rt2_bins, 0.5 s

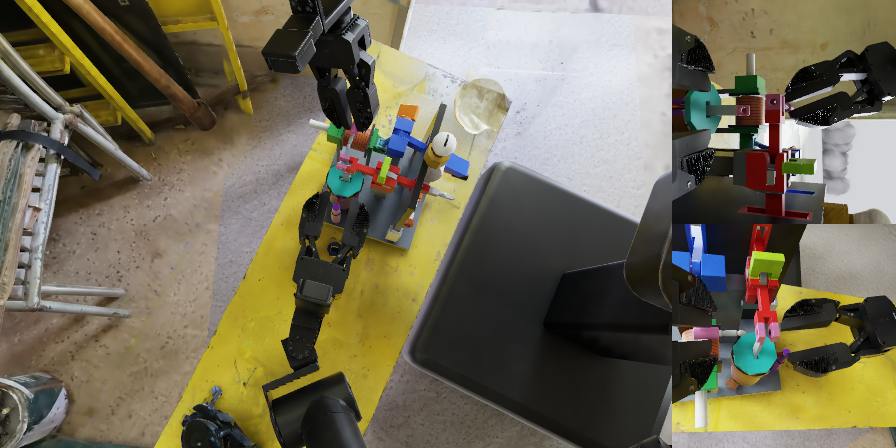R 421 -16 214, -40 36 -84, 92 11 -39, 11. L 392 92 147, 20 -97 -13, -98 -20 -2, 35. Camera 314 268 913, 9 -18 -98, -90 -44 0

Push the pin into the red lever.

0 128 128 128 128 128 128 255 132 113 126 128 128 130 150
